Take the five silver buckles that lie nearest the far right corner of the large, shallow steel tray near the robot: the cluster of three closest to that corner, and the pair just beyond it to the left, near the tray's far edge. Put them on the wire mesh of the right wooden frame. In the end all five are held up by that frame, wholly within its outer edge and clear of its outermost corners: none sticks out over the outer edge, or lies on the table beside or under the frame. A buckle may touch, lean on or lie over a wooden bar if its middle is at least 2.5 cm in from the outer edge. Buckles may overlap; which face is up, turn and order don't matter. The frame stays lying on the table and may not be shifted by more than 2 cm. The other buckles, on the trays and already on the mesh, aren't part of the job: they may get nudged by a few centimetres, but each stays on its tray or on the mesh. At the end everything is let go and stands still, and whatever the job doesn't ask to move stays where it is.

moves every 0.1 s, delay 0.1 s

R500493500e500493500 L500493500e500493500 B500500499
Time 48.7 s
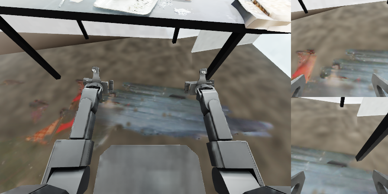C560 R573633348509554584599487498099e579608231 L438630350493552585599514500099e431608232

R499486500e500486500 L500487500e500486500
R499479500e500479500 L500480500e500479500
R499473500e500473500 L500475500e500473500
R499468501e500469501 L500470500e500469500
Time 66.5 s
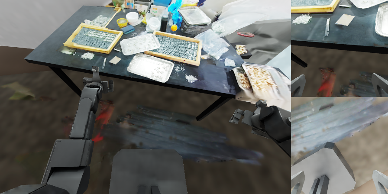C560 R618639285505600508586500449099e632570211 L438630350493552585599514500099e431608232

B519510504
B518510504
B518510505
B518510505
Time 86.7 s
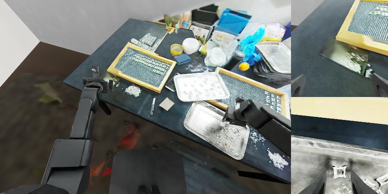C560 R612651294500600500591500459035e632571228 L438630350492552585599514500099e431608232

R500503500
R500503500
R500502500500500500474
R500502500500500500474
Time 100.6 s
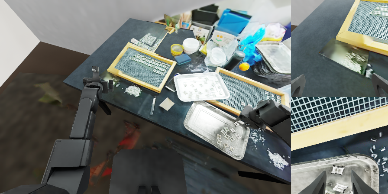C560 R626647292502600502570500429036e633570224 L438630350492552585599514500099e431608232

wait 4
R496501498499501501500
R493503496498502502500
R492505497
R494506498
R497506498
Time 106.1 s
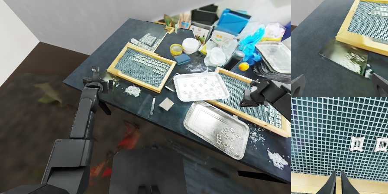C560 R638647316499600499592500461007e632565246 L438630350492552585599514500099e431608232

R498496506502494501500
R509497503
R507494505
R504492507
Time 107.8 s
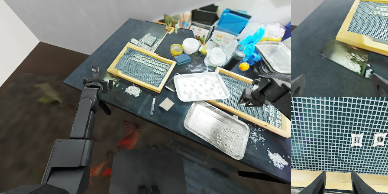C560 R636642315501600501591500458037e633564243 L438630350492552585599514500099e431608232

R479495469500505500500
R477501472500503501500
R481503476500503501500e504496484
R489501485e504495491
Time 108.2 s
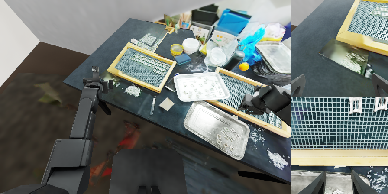C560 R630641305501600500587499450037e636563235 L438630350492552585599514500099e431608232

R494500488
R497502490
R497503493
R499501495
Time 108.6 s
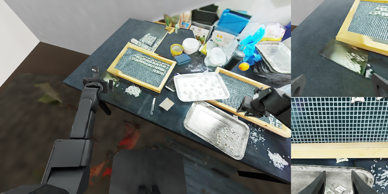C560 R628641303501600501586500449037e637562233 L438630350492552585599514500099e431608232

R499501495
R499501495
R500501495
R501501496
R501500498
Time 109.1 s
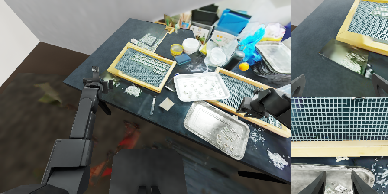C560 R627641302501600501586500449037e637562233 L438630350492552585599514500099e431608232

hold
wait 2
R501505499499497501500
R502511498499494501500
R506516497
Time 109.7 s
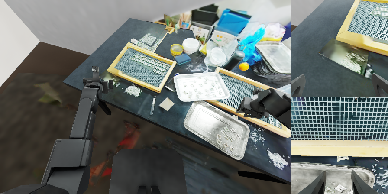C560 R627642302500600501588501452037e637562233 L438630350492552585599514500099e431608232

R506517497
R501516498
R497515500
R493514501
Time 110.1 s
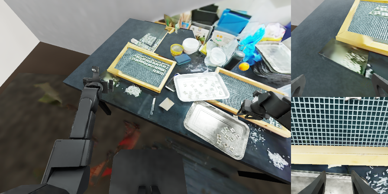C560 R631646301501600500588499453037e637562233 L438630350492552585599514500099e431608232

R493511502
R495507505
R496505506
R496504509
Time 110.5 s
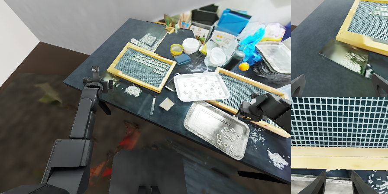C560 R631649300500600499588499453037e636564233 L438630350492552585599514500099e431608232

R496502510
R495502510
R495502508
R495503507
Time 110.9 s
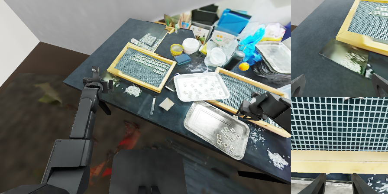C560 R631649301500600499588499453037e636564234 L438630350492552585599514500099e431608232

R495502507
R494502507
R494503507
R494502507
R494502507
R495502506
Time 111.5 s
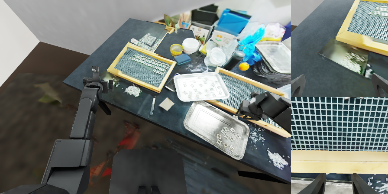C560 R631649301500600498588499453037e635564235 L438630350492552585599514500099e431608232

R496502505
R496502505
R496502504
R496502504
R496502504
R496502504
R496502504
R496502505
R496502504
R496502504
R497502505
R498502506
R499501508
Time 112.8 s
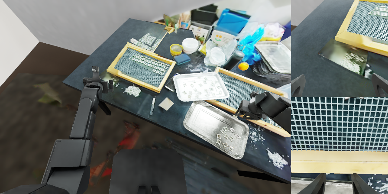C560 R631649301500600498588499453037e635564235 L438630350492552585599514500099e431608232

R501501509
R501501509
R502501510503501499500
R503501510503501499500
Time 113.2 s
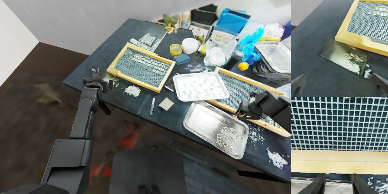C560 R631649301499600497589499454037e635564235 L438630350492552585599514500099e431608232

R503501510
R503501509
R503501507
R505501506 B500501507
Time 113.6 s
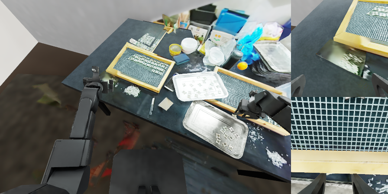C560 R630649303499600498589500454037e635564236 L438630350492552585599514500099e431608232

R506501504 B500501508
R506501504 B500501506
R505500506
R504500506
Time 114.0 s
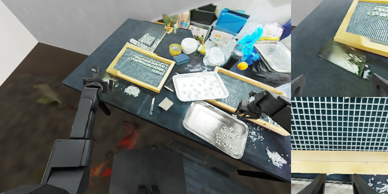C560 R630649303498600497589500454037e635565236 L438630350492552585599514500099e431608232

R505500505 B501501506
R506500505 B501501508
R506501504 B501501505
R505500505
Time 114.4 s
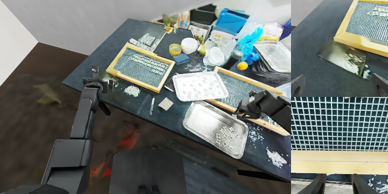C560 R631649303499600497588500453037e635565236 L438630350492552585599514500099e431608232

R504500505
R505500505 B501501506
R505500504 B501501507
R505500504
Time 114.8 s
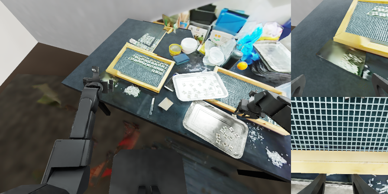C560 R631649303499600498588500453037e635565236 L438630350492552585599514500099e431608232

R504500505
R504500505
R505500506
R505500507
R506500508
R507500508 B501501507
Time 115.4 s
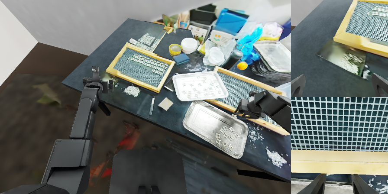C560 R630649303498600498589501454037e635565236 L438630350492552585599514500099e431608232

R508500506501502498500 B500501509
R508500506501502498500 B500500506
R506499508503501498500
R505499509503501498500
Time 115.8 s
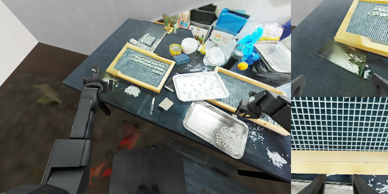C560 R631649303499600497588500453037e635565237 L438630350492552585599514500099e431608232

R502500503 B501500505
R500500500 B501500505
R496501498
R492501496
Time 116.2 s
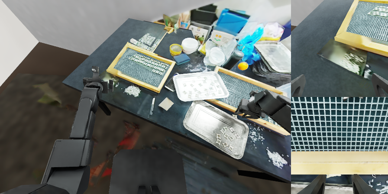C560 R632649303500600498588499452037e634565237 L438630350492552585599514500099e431608232

R491501495
R492501495
R495503495
R496503496
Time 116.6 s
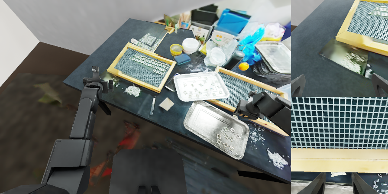C560 R630650302501600500588499453037e635565235 L438630350492552585599514500099e431608232

R496502497
R496502497
R496502497
R496502497
R497501498
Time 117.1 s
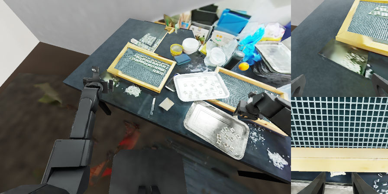C560 R629650302501600499588499453037e634565235 L438630350492552585599514500099e431608232

R498500499
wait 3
R500502500
R500503500
R500505500
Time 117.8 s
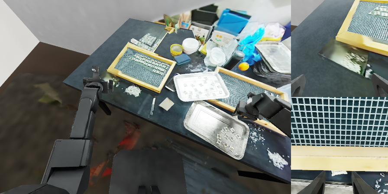C560 R629651302500600500588500453037e634566235 L438630350492552585599514500099e431608232

R501505500
R502506499
R502506499
R501506500
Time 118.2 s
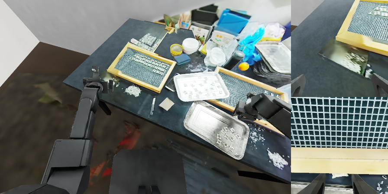C560 R629652302500600500588500453037e634566235 L438630350492552585599514500099e431608232

R501505500
R501504500500500500481
R501503501500500500481
R501502499499501500490
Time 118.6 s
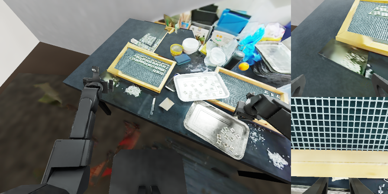C560 R629653302500600501588500453027e634567235 L438630350492552585599514500099e431608232

R501502499499501500495
R501502500500500500495
R501502500500500500495
R501502499499501500505
R501502499
R501502500
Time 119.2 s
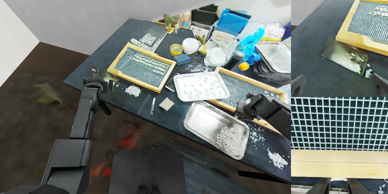C560 R629653302500600501588500453024e634567235 L438630350492552585599514500099e431608232

R501502499
R501502498
R501503498
R500502499
R500502499
R500502499
R500500499
R500498499
R500496499
R500493501
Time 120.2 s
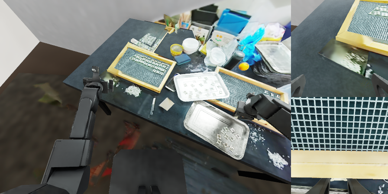C560 R629653302500600500588500453024e633567235 L438630350492552585599514500099e431608232

R500490502
R501488503
R501490503
R502491503
